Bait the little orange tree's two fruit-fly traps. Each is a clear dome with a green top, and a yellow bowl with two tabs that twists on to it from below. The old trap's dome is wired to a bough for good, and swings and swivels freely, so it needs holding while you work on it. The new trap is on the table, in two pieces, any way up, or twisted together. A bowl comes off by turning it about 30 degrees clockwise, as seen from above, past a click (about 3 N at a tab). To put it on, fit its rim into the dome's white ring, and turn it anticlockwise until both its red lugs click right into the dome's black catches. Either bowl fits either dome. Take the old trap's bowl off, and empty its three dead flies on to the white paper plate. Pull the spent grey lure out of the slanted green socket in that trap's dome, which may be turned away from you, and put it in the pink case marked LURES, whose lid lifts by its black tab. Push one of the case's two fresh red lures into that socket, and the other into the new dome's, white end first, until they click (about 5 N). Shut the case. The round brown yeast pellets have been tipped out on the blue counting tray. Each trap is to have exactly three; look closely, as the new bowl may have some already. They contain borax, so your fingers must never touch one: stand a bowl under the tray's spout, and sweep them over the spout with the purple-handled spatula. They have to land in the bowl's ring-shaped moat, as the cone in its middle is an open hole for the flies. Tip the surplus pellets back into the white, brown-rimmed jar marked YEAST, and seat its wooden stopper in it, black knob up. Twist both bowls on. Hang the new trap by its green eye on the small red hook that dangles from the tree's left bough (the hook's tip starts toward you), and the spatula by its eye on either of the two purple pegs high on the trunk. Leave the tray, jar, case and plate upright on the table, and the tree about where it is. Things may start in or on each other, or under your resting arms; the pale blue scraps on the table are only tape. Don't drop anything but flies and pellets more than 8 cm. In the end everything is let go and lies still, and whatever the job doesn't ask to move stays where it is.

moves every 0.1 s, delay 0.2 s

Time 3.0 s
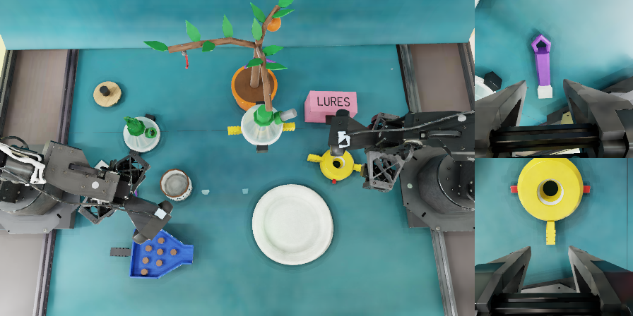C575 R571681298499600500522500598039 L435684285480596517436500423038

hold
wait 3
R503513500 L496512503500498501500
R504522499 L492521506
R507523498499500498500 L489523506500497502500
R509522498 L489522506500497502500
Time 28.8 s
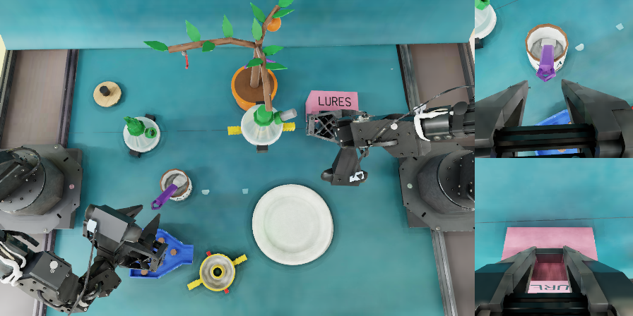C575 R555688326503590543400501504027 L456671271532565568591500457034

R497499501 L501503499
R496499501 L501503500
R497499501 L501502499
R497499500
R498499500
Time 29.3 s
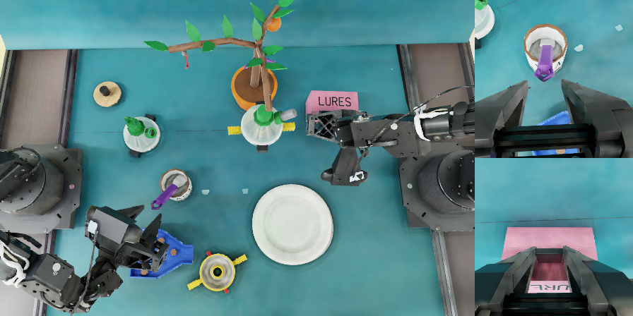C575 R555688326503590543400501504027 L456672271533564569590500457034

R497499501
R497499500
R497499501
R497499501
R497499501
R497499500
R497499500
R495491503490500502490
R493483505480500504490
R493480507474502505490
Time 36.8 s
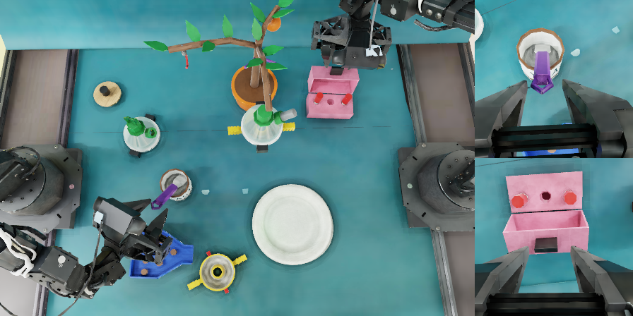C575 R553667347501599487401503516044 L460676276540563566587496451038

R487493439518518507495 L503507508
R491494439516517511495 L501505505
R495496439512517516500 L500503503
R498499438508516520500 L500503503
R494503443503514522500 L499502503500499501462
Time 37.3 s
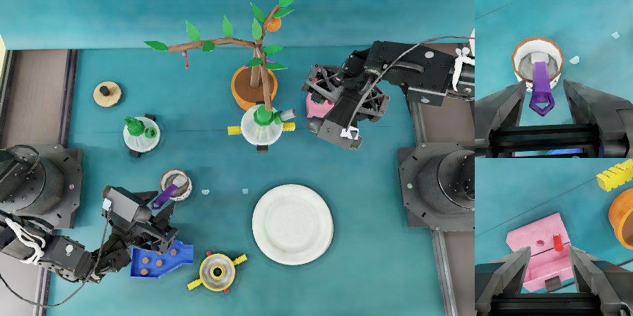C575 R547663318489599513412484545039 L462678279542563565586494450038

R489506447499512523500 L499503504500499501462
R477514457496510521500 L499502502500499501476
R465519463494508520500 L499501501500499500484
R454522467490506519500 L500501501500500500484
R448522465487504518500 L499501501500500501484
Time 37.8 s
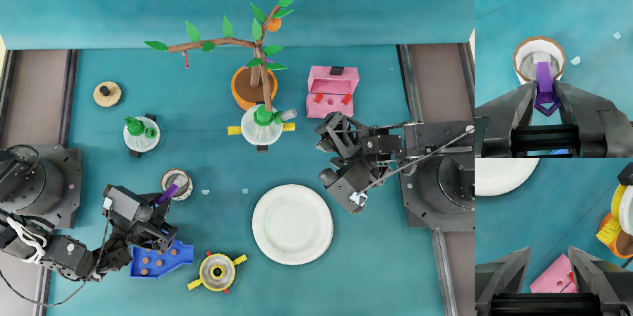C575 R539665296458590515435459563039 L462679279542563565586494450018

R450525462484504517500
R451525457482503516500
R456525451478501515500
R460524447476500514500
R467523444473501512500
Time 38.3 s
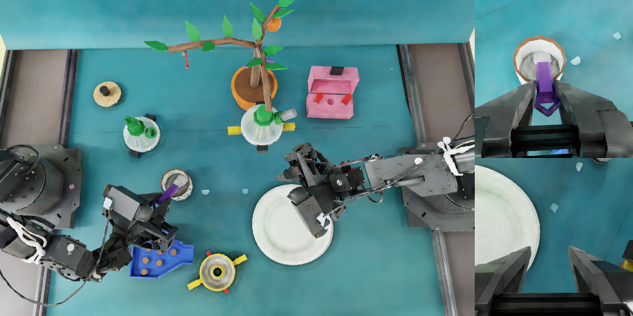C575 R520676279438578497450463578039 L462679279542563565586494450018

R472522441471500510500
R482520445474497507500
R488516450476497505500
R493510464482498504500
R495507475488498503500
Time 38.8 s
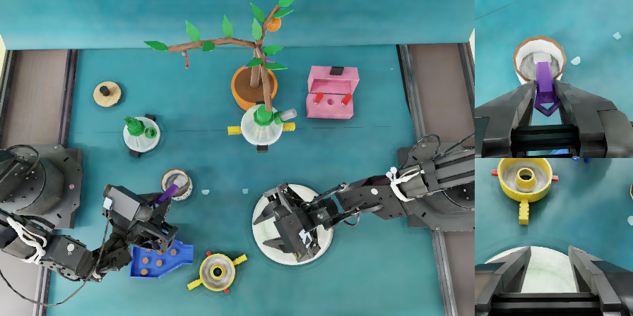C575 R510686256429564469455492589039 L462679279542563565586494450018

R496502487493499501500
R498501493497499501500
R498499495
R497499496
R498500496
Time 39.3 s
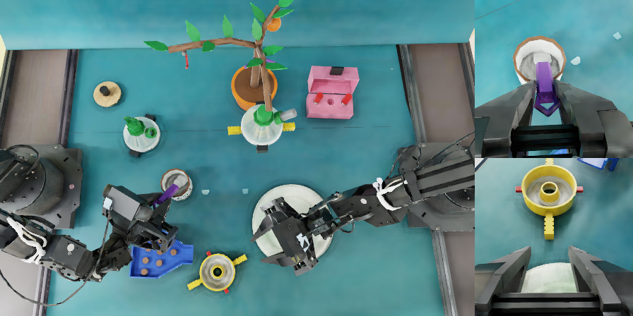C575 R509688251428559463454500589039 L462679279542563565586494450018

R499499496
R499499497
R499499498
hold
hold
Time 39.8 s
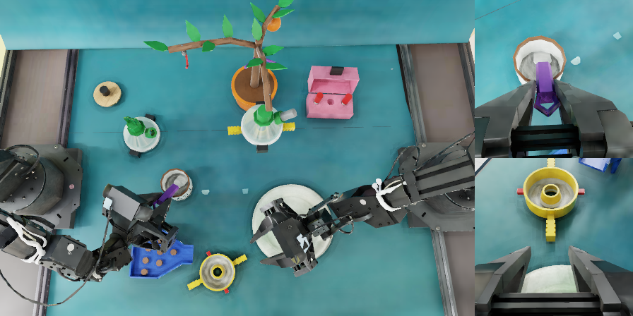C575 R509688250428558462453500589039 L462679279542563565586495450018

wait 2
R492507496 L499486495500500499490
R484512492500500499500 L498471490
R480514489 L498461485
R480514491 L498458481498501497490
R484512494 L498463483498501497490
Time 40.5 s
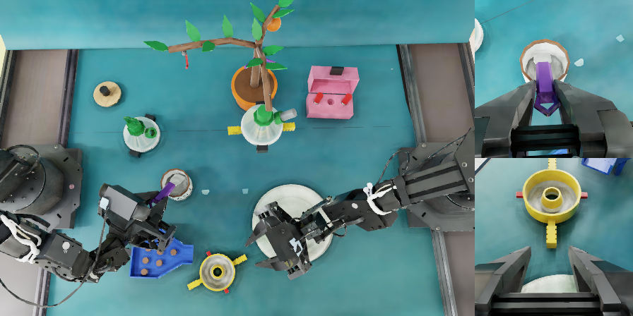C575 R505691248429559461453501588039 L460673278540563567587496451018

R489510495 L499468486498501498490
R494504497 L501475488498502498490
R497500499 L502481491499502497490
L502487491499502497490
L503490492499502498490
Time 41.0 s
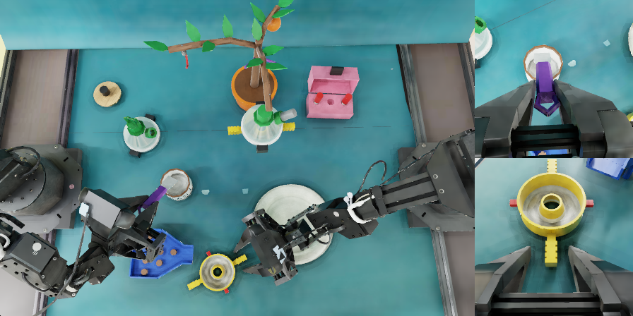C575 R500695246429559461453501588039 L458663275540564566587496452018

R500500501500501499461 L502494494
R500500501500501500461 L501496496500501500490
R499500501499501500476 L502496496
R500499500499500500489 L503495496
R500499500500500500489 L503495495
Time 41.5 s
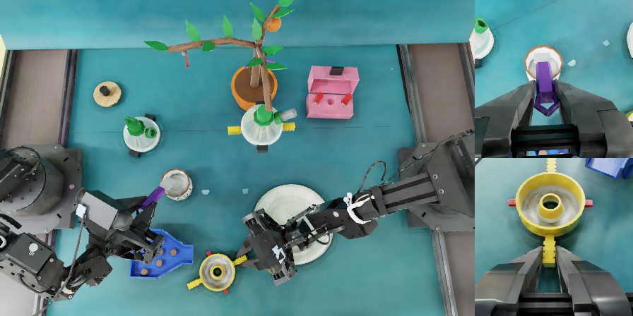C575 R500695246429559462454501589012 L457663275539564566588496452018

R499499500500500500489 L503495495
L503495495
L503496495
L502497496
L502498497
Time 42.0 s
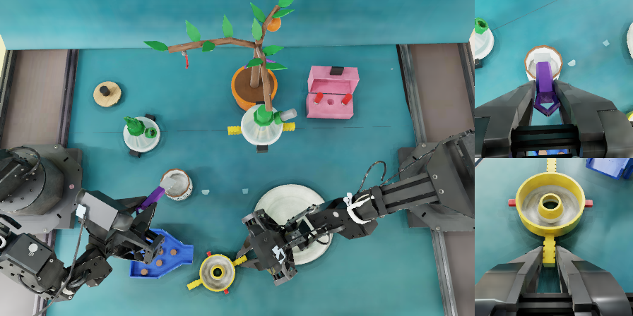C575 R500695246429559462453501588012 L458662274540564566587496451018

L501498499
hold
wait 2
R495499507
R492499514
R492500514
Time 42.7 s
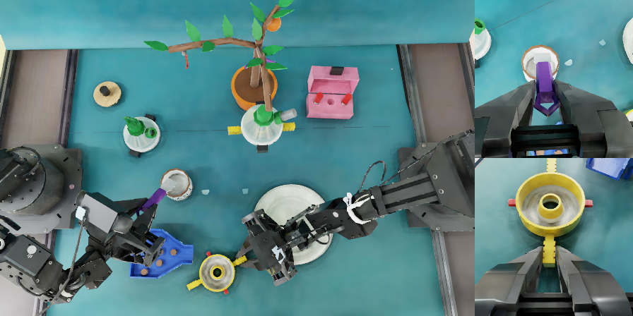C575 R500695245429559461453501588012 L458662274540564566587496451018

R492501515
R494503512
R495503510
R495504511
R496503508
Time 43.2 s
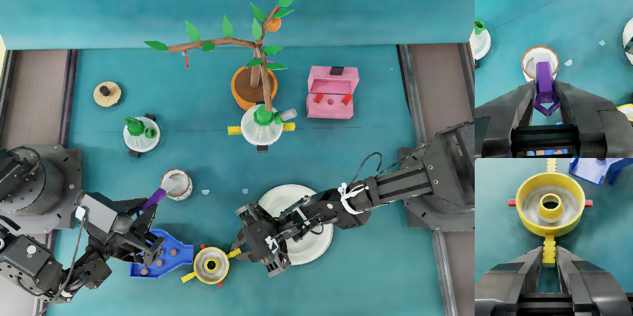C575 R496694250429559461453501588012 L458661274541563566587496451018

R497503507
R496503508
R495504510
R496503508
R498503506
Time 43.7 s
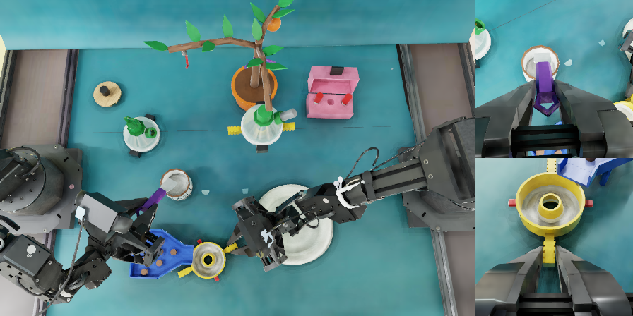C575 R494694253429559461453501588012 L458661274541564566587495451018

R499504503
R500504502
R500503502
R500502502
R500502502
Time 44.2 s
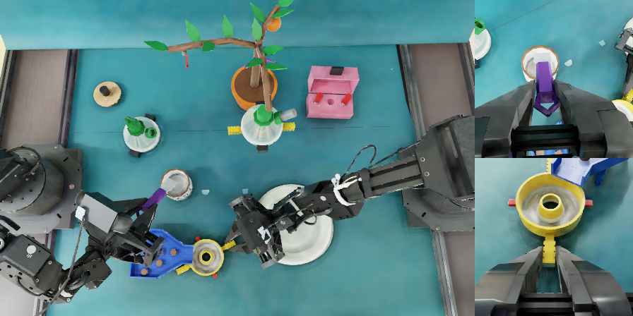C575 R494695254429559461453501588012 L458661274541563566587496451018

hold
hold
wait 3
L500488499496508506490
L500476497492516513490
L502479491490519516490
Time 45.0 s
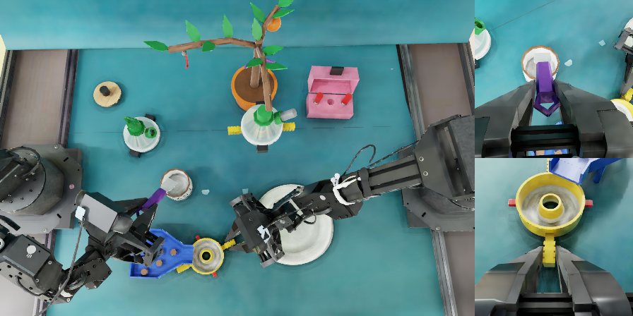C575 R494695254429559462453501588012 L458660273541565564585498447018

L504489486489519517490
L505500479488520518490
L505505477488519519490
L505506476488519518490
L505506476488519518490
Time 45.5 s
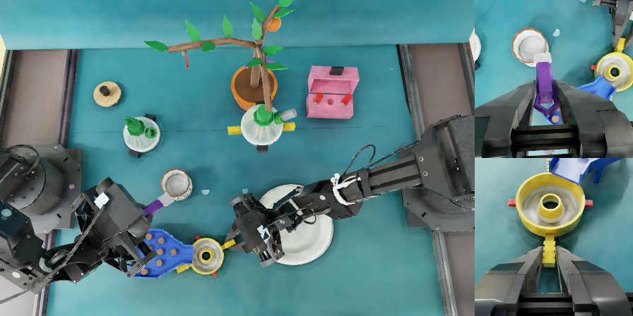C575 R494695254429559462453501588012 L459656267536585539561510421018

L506507475488518519490
L507506475488518519490
L506506475488518519490
L506505475488518519490
L505507476489517518490
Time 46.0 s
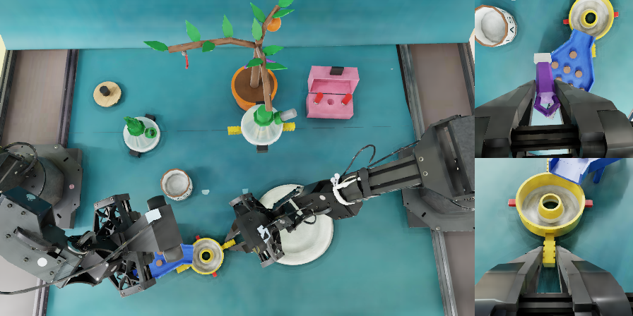C575 R494695254429559462453501588012 L460657256518597515527509404018

L505509477490516517490
L504513484492509510490
L503516492495503504490
L503512497
L501508500
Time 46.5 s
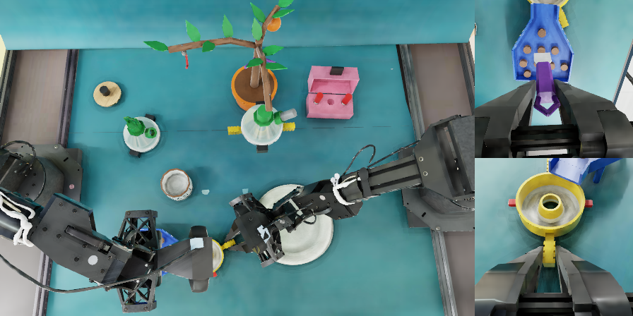C575 R494695254429559462453501588012 L461661248500600501504501400018

L500506501
L500504501
L500505501
L500503501
L500503501
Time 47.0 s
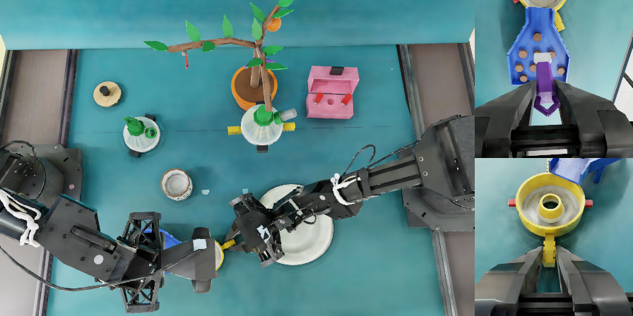C575 R494695254429559462453501588012 L461662247500600500504500400018

hold
hold
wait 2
R498499498 L500505500499500499490
R497500498 L501510501498498499490
R497500499 L501512501
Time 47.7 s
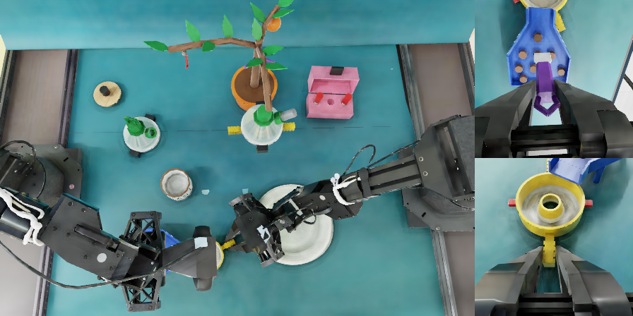C575 R494695254429559462453501588012 L461663247500600499505499400018

R499501498 L501512502
L501507500
R500501498 L500504500
R500501498 L506500500499499500490
L512499500499498499490
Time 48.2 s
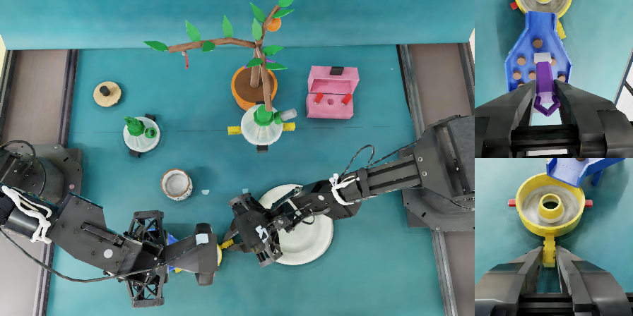C575 R493695254429559462454501589012 L462667248500600498506498400018

R501501498 L517497500500497499490
R501501498 L519498501500497499490
L518498501500502499490
L518498502500508499490
L518497501500510499490
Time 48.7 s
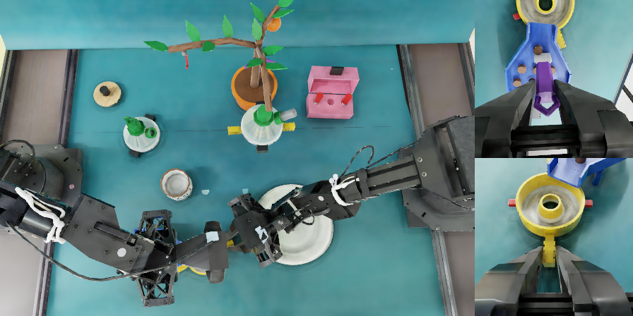C575 R493695254429559462453501588012 L467668248500600497508497400018

L517497501500509499490
L517497500500505499490
L516497500
L515496499
L514496499
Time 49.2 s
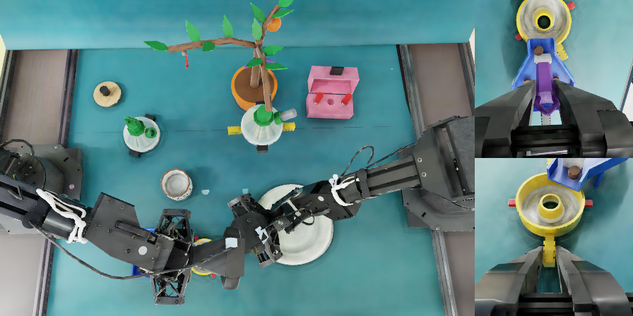C575 R493695254429559462453501588012 L473668249499600498496498400018

L510496500
L507496499
L505485500
L504475499499500498490
L493473500499502497490
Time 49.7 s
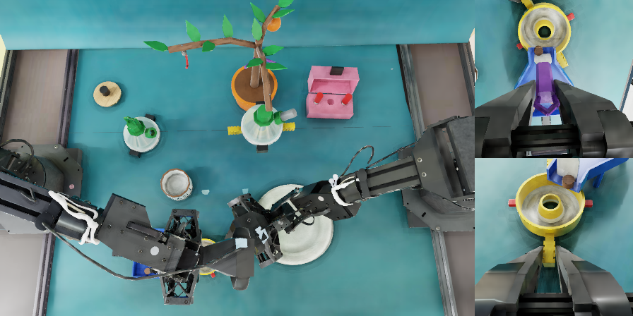C575 R493695254429559462453501588012 L475668249499600498496498400018

L482473501499502497490
L468480501499504497490
L458490500500505498490
L459497499500506498490
L463501500499505498490
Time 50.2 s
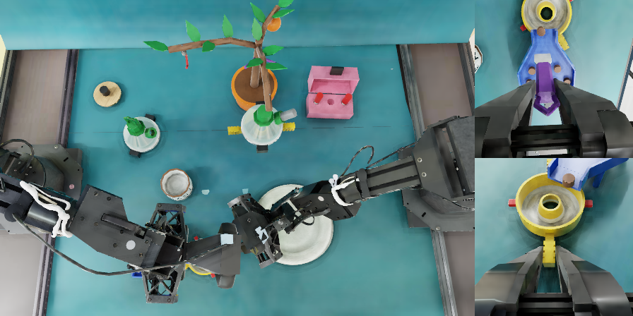C575 R493695254429559462453501588012 L466661250499600498494498400018

L474504500500504499490
L483504500
L491502499
L495499498
L499497498
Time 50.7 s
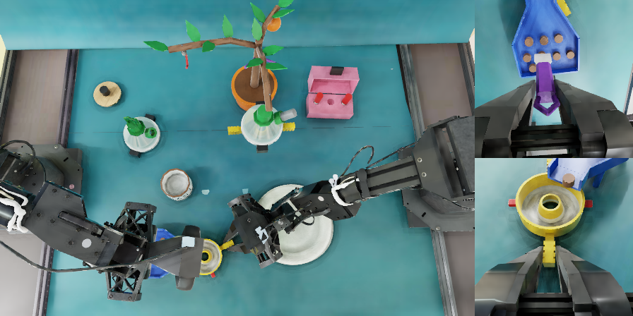C575 R493695254429559462453501588012 L455664251499600498489498401018

L499497498
L499497498
L499496498
L500497498
hold
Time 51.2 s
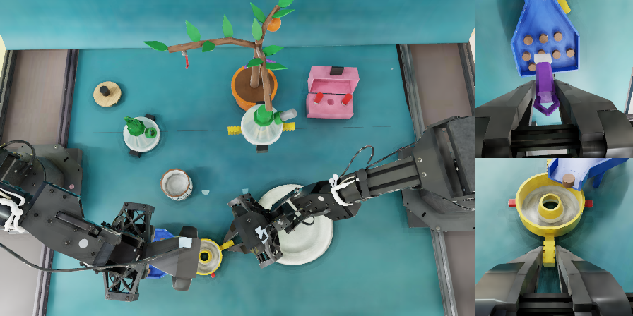C575 R493695254429559462453501588012 L455664251500600498488498401018

hold
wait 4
R502500499 L513500499500498500490
R505499497 L524500498500497500490
R505499497 L533501497500495499490
R505500498 L534502499500495499490
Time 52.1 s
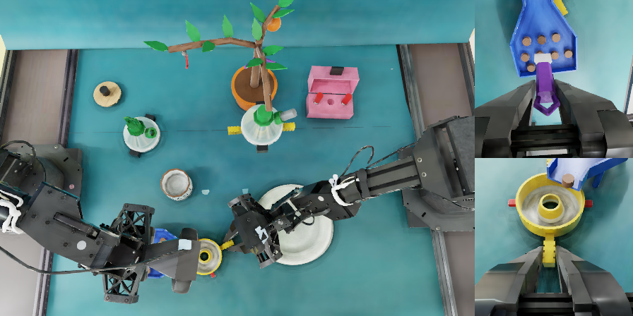C575 R493695254429559462454502589012 L458663249501600498489498401018

R504498498 L525501500500496499490
R504499498 L521502501500497500490
R504500499 L520502500500497500490
R504499498 L519503501500497500490
R503499499 L516502501
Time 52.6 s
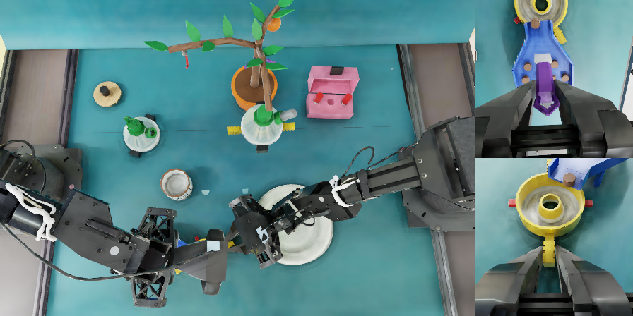C575 R493695254429559462454502589012 L468663248502600498493498400018

R502499499 L512504502
L510506502
L508507502
R499500500 L507507502
R498500500 L505508502
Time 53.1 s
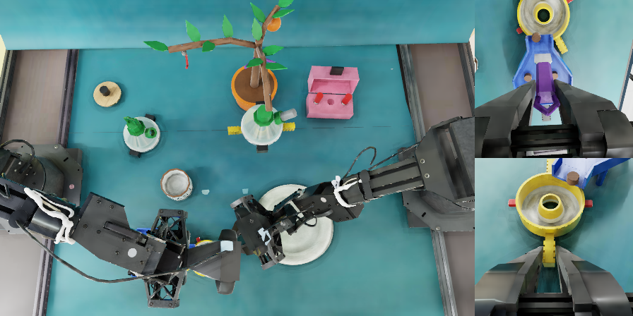C575 R494695253429559462453501588012 L471665248501600498495498400018

R498501500 L503508503
L501507503
R498501501 L500506504
L501505503
R498501501 L501505503
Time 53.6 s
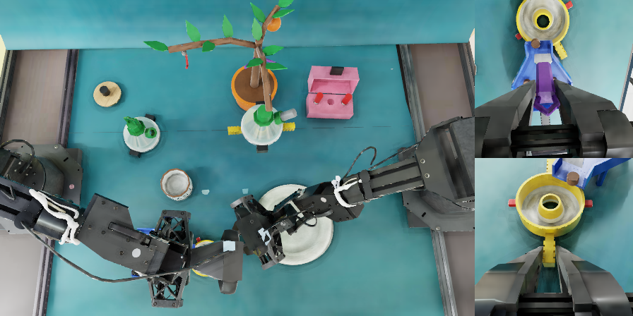C575 R494695253429559462453501588012 L472666248503600497495498400018

R498500501 L501504503
R498501501 L501504503
L500503503
L500502503
hold
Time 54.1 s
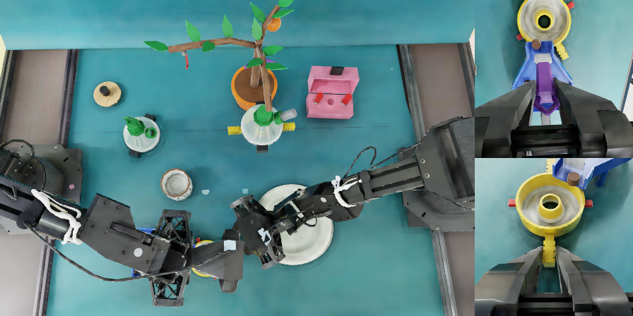C575 R494695253429559462453501588012 L472667248502600498495498400018

hold
hold
R501503500
hold
hold
R501502500
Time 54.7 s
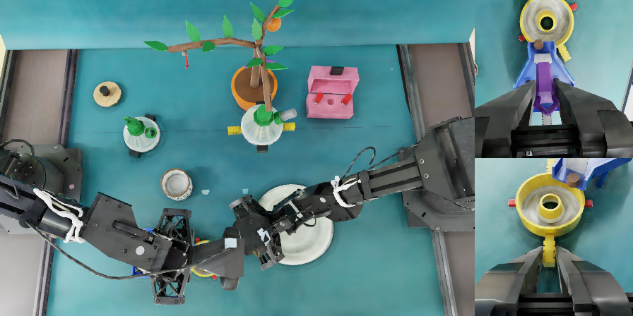C575 R494695253429559462453501588012 L473668249502600498496498400018

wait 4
L503497499
L508495499500499499490
L511495499
L513495499
L514497500
L514497500
L511497500
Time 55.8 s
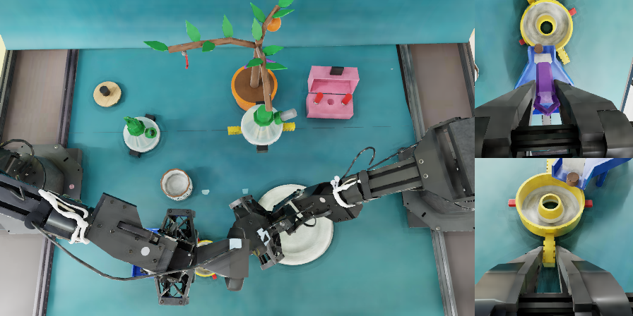C575 R494695253429559462453501588012 L475667249502600498496498400018

L506497499
L504487499
L503477499499500498490
L492474500499501498490
L482475500499502498490
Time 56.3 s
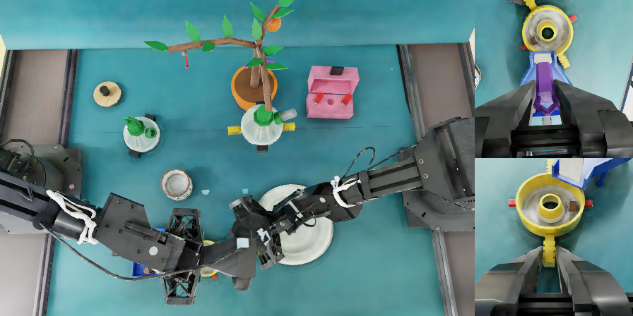C575 R494695253429559462453501588012 L477666249501600498496498400018

L468483500499503498490
L458492500500504499490
L458499498499504499490
L463503499500503499490
L473505499
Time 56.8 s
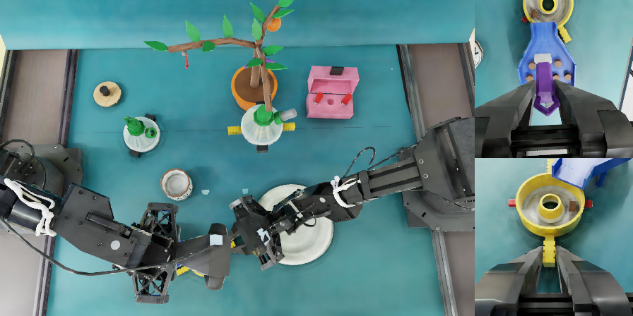C575 R494695253429559462453501588012 L464661250502600498492498400018

L482506499
L491503499
L496500498
L498498498
L499498498
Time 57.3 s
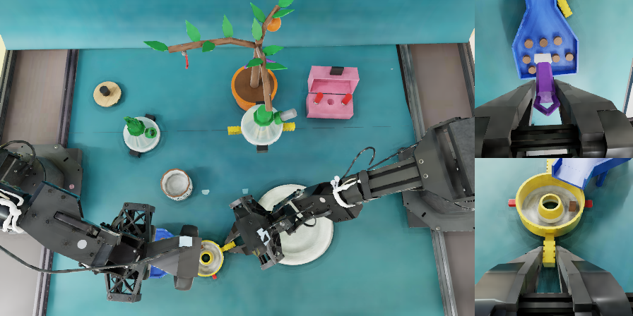C575 R494695253429559462453501588012 L456663251502600498491498400018

L499499498
L499499498
L500499498
hold
hold
hold
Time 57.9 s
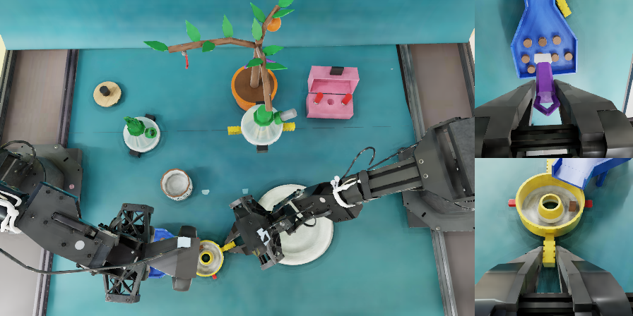C575 R494695253429559462453501588012 L456663250502600498491498400018

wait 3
R502500499 L500505500
R503500498 L500511500499501500490
R503500499 L500514501
R503500498 L499515501
R504501498 L499511501
R504501498 L499509502
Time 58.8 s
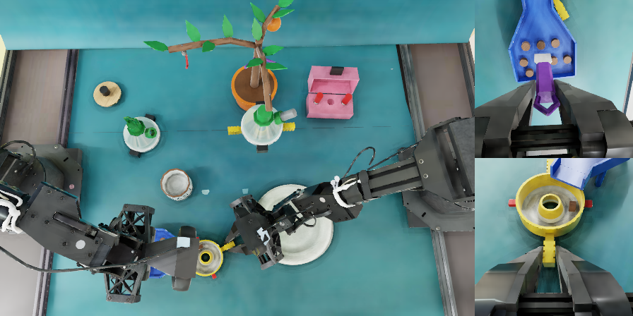C575 R493695253429559462454501589012 L456665250504600496491497400018

R504500498 L508505500
R503500498 L517504499
R503501498 L524502499
R503500499 L526502500
L525501500500499500490
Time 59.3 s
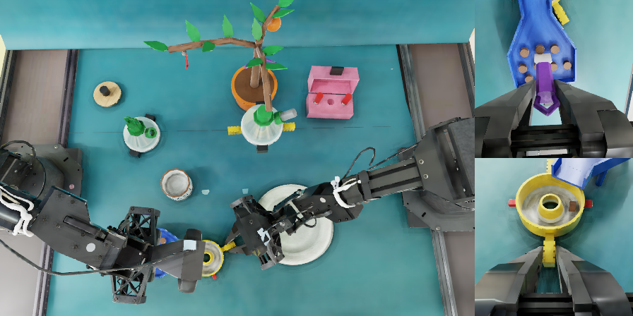C575 R494695253429559462454501589012 L460667249503600497490497401018

L522501500500498500490
L521501501500497500490
L520501502500496500490
L520501501500496500490
L519501501500496500490
